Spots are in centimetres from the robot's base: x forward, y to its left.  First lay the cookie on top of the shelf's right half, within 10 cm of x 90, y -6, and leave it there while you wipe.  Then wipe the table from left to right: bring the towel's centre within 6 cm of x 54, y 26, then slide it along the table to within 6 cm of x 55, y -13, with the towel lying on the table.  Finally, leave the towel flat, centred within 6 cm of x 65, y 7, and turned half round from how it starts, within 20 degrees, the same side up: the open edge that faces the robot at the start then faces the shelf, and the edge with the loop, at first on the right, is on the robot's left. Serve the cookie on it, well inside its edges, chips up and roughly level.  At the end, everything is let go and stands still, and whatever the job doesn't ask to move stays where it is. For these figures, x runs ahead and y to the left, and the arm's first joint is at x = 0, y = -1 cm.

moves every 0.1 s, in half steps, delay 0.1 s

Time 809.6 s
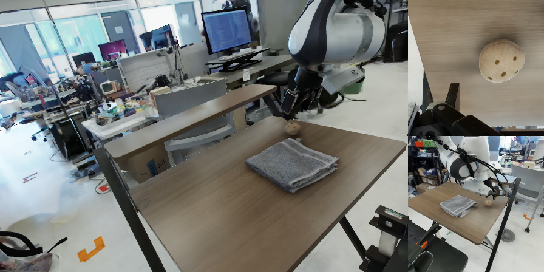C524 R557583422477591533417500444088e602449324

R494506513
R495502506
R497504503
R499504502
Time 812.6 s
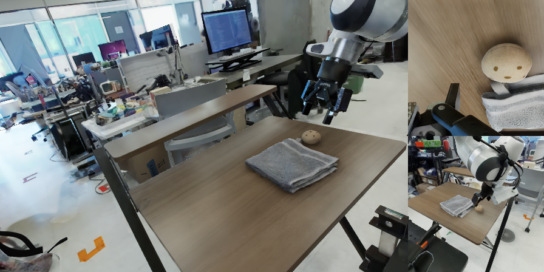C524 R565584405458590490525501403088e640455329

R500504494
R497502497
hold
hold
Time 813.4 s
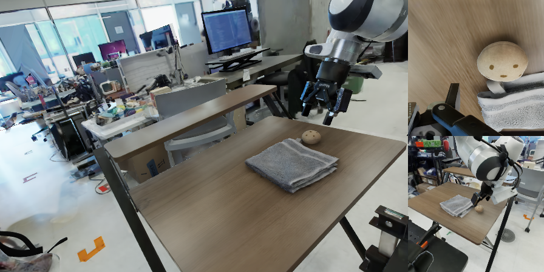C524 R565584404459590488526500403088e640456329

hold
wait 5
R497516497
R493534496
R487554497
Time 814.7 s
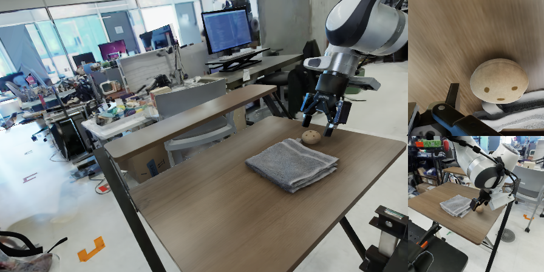C524 R564593402460591486526497404088e637460331

R492520512506502502500
R497508513506500502500
R498504511
R498502509
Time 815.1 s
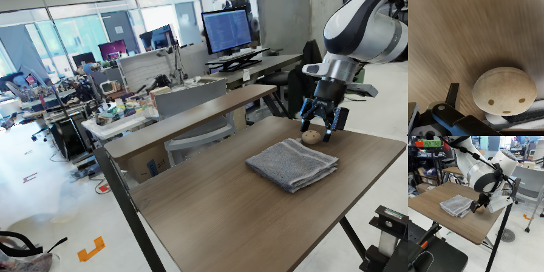C524 R563596403459590487525497403088e636463332

R498504506
R496504505
R497504503
hold
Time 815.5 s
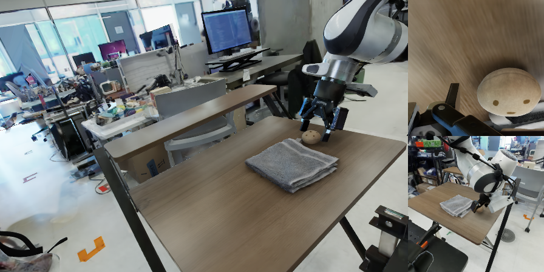C524 R563596404459591488525499403088e636464332

hold
hold
hold
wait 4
R500498497500500500460
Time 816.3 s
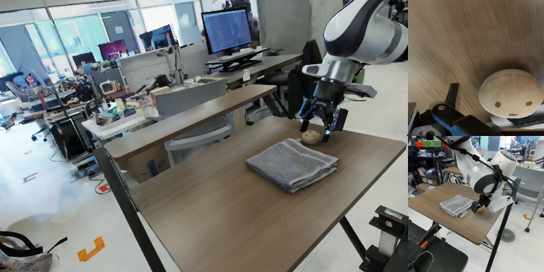C524 R563597404459591489526500403088e636464333

R500498497500500500460
R500500497500500500460
R500500497500500500460
R500500497500500500460
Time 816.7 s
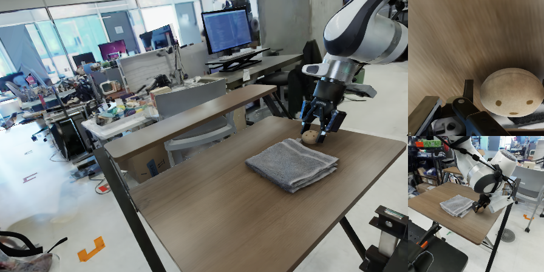C524 R562596404459590489526500403060e636464333

R500500497498500499460
R500500497498502499460
R501500496498502499460
R500500497498502499460
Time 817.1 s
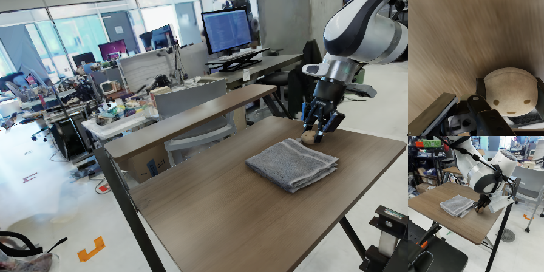C524 R562596404459590489526500403045e636464333

hold
hold
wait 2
R497480503500508500490
R495460509500514500490
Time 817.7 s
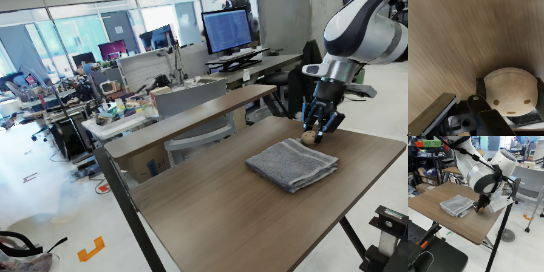C524 R562596404459590489525499403045e636464332

R490418518500528500490
R487382523501540498490
R483346528501552498490
R482326527500558497490
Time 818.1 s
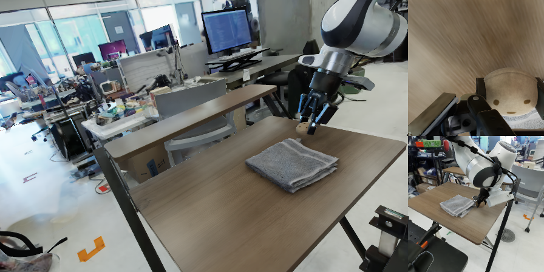C524 R559588408457590495510500401045e635459331

R461330535500570497490
R442342545498578496490
R412380558498586496490
R391412572500590497490
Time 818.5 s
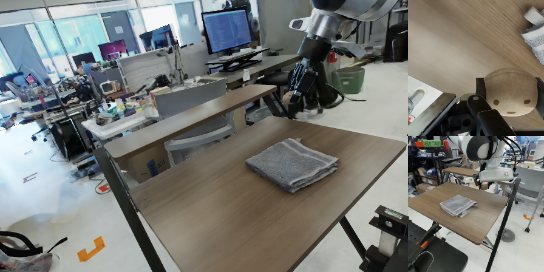C524 R552564416458590510475499403045e628444325

R375442590501590498490
R365458605503586500490
R370476620503572500490
R374490631504556501490
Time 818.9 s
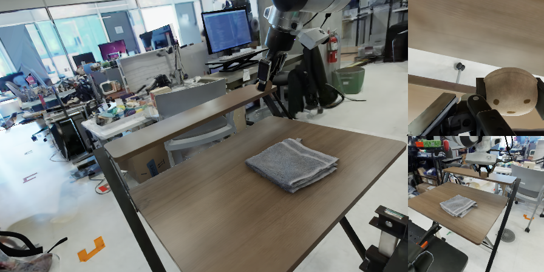C524 R533554426468591527435500424045e606442321

R397516620502542501490
R418538609502532501490
R443558586500520500490
R456566568500510500490
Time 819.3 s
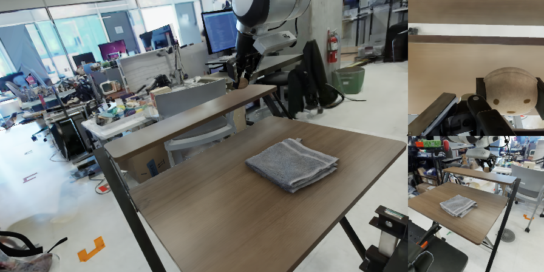C524 R519554439475591534419500441045e591455322

R468562549
R475552534
R480532523
R482516514
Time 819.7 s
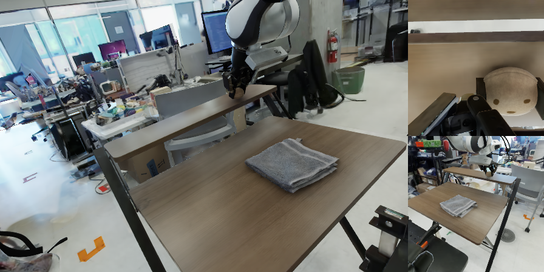C524 R516563445476591534417500444045e587470325

R485504508
R489500504
R490500502
R492502501
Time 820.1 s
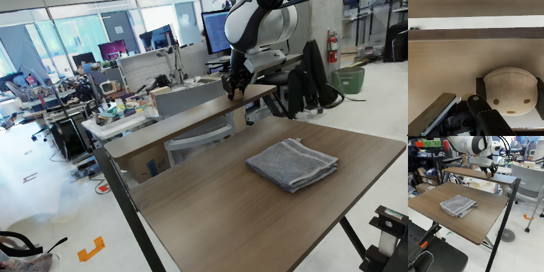C524 R515564447476590535417500444045e587473326

R492502501
R493504499
R497504500
hold
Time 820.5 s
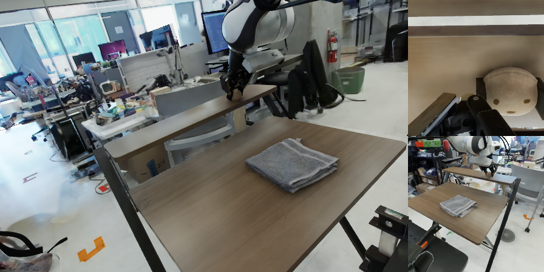C524 R514564447476591535418500443045e586475325

hold
hold
hold
hold
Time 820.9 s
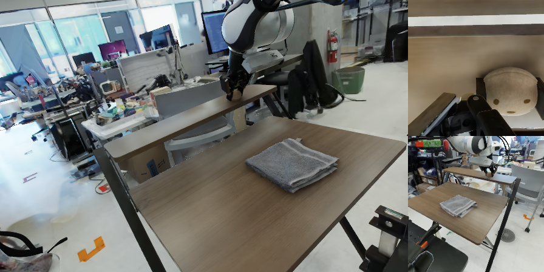C524 R514564447476591535417500444045e586476325

R501500498500498500526
R501500498500498500526
R501500498500498500526
R501500498500498500520
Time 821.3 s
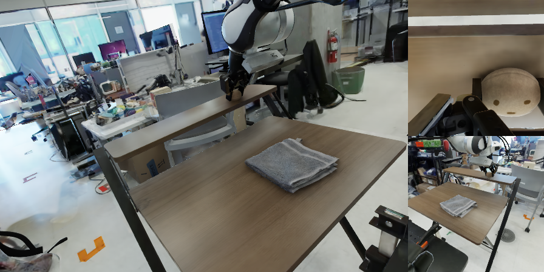C524 R514564447476591535418500443056e586476325

R501500498500498500510
hold
hold
hold
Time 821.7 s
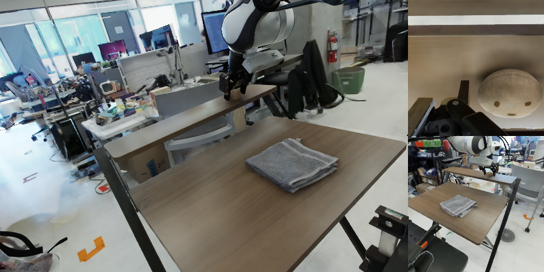C524 R514564447476591535418500443071e586476326

hold
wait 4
R504480490499500502517
R508462485500500500517
R521432467502500501514
